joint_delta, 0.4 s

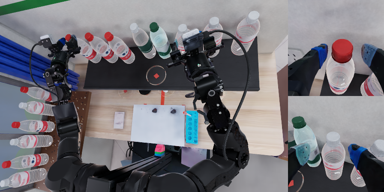R joints 38 38 -14 101 47 -2 -50, 450 -161 414, 91 32 -25, 33 -94 1, 55. L joints -53 -38 10 59 -35 -5 35, 524 347 388, 96 11 -26, 11 -99 1, 50. Camera 151 -212 897, 20 34 -92, 8 -94 -33

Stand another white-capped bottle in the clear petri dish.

R500500500500500500500501 L487504505478504495493450
